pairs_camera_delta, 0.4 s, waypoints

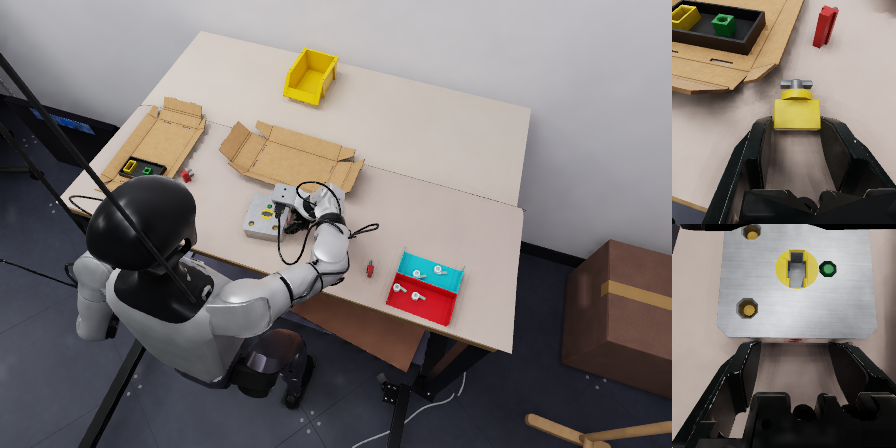R -113 -8 1061, -55 32 77, 20 -84 50, 56. L -444 -29 1093, 6 -47 88, 100 5 -4, 36. Camera 937, 0 -50 -86

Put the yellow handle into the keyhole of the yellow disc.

R: position x=+0 y=+0 z=+0 grip=+1 | L: position x=+1 y=-1 z=+1 rotation rx=+0.2 ry=+0.1 rz=+0.3 grip=-17
